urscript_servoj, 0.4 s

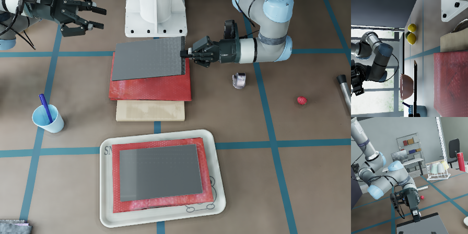R joints 31 -84 104 12 109 33, 321 -147 292, 10 97 -24, 94 -17 -29, 39. L joints -29 -109 -104 -8 -244 253, 339 88 160, -7 -98 -16, 1 16 -99, 5. Camera 850 2 799, -41 7 -91, 6 100 5
servoj([0.5332, -1.4691, 1.8219, 0.2059, 1.9077, 0.5706]) # right
rq_move(140) # right
servoj([-0.4987, -1.8944, -1.8206, -0.1426, -4.2632, 4.4090]) # left
rq_move(240) # left

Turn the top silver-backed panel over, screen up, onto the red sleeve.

servoj([0.5279, -1.4727, 1.8247, 0.1984, 1.9075, 1.5614]) # right
servoj([-0.4818, -1.9704, -1.8215, 0.1136, -4.2458, 4.4974]) # left
rq_move(254) # left
